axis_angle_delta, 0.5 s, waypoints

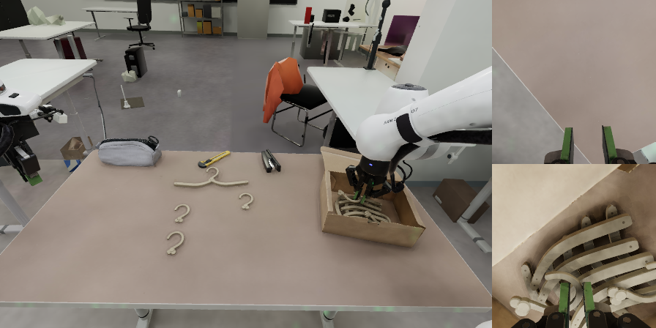R 457 -363 55, 1 0 -100, -73 -68 0, 11. L 374 506 182, 0 0 -100, -51 -86 0, 29. Camera -75 4 577, 80 -2 -60, 0 -100 3

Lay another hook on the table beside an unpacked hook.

right position: -1.1 6.5 8.0; rotation: 0.01 0.01 1.00 22.9; gripper: 0.0
left position: 0.0 0.0 0.0; rotation: 0.67 0.10 -0.74 0.1; gripper: 2.9
